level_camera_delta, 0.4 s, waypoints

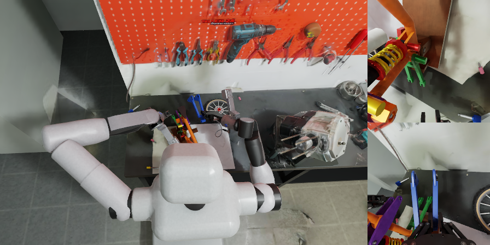R 107 974 581, -63 52 58, 78 48 41, 9. L -92 994 564, 12 84 53, -82 38 -42, 19. Camera 1152, 1 88 47, 100 -1 0

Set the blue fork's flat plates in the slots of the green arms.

R459466542497507512491 L514462529508517487501
